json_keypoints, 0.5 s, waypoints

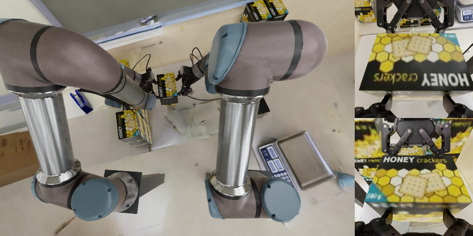R 536 38 294, -9 63 -77, 99 13 0, 88. L 518 145 291, 7 -50 -86, -99 -12 -2, 88. Camera 83 1 1175, 29 4 -96, -1 -100 -4
{"right": {"points": [545.9, -37.6, 387.0, 482.2, 31.0, 294.6, 588.9, 44.9, 294.0]}, "left": {"points": [509.3, 204.7, 394.5, 464.9, 138.3, 290.0, 571.6, 151.3, 291.7]}}

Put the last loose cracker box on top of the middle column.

{"right": {"points": [528.3, -4.1, 409.3, 463.7, 64.5, 317.6, 570.3, 79.8, 317.1]}, "left": {"points": [492.1, 227.7, 418.7, 449.1, 160.1, 314.4, 555.8, 174.0, 316.9]}}
